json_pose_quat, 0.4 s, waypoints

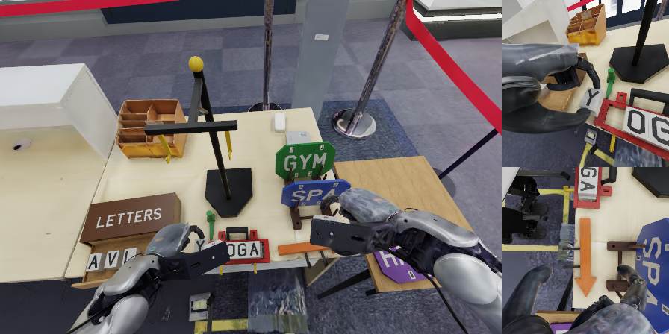R 395 -198 170, 0 32 -95, 100 6 2, 76, tips 72 60 133, 64 161 132, 38 110 68, 21 117 74, -1 120 70. L 388 104 64, 3 -38 -93, -100 -10 1, 34, tips 54 -106 132, 45 -158 139, 17 -115 74, -1 -124 83, -22 -128 77. Camera 227 -36 638, 58 0 -82, -4 -100 -3
{"right": {"position": [0.395, -0.198, 0.170], "rotation": [0.111, -0.675, -0.720, -0.117], "gripper": 0.076, "thumb": [0.072, 0.060, 0.133], "index": [0.064, 0.161, 0.132], "middle": [0.038, 0.110, 0.068], "ring": [0.021, 0.117, 0.074], "little": [-0.001, 0.120, 0.070]}, "left": {"position": [0.388, 0.104, 0.064], "rotation": [0.134, 0.728, -0.658, 0.138], "gripper": 0.034, "thumb": [0.054, -0.106, 0.132], "index": [0.045, -0.158, 0.139], "middle": [0.017, -0.115, 0.074], "ring": [-0.001, -0.124, 0.083], "little": [-0.022, -0.128, 0.077]}}

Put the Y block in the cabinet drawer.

{"right": {"gripper": 0.078, "index": [0.064, 0.162, 0.132]}, "left": {"position": [0.390, 0.205, 0.066], "rotation": [0.134, 0.744, -0.639, 0.139], "gripper": 0.000, "thumb": [0.054, -0.106, 0.133], "index": [0.045, -0.157, 0.139]}}
